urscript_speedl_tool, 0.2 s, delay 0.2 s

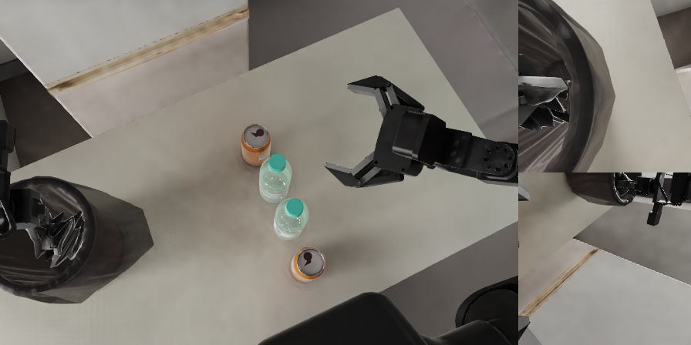R 102 599 234, -79 47 39, 26 -33 91, 100. L -387 823 144, 0 100 0, 99 0 11, 11. Camera 1050, 0 96 27, 100 0 0

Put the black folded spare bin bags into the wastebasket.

speedl(in_tool([0.000, 0.000, 0.000, 0.00, 0.00, 0.00]), a=5) # right
rq_move(16) # right
speedl(in_tool([-0.001, 0.001, 0.063, 0.00, 0.00, 0.00]), a=5) # left
rq_move(255) # left
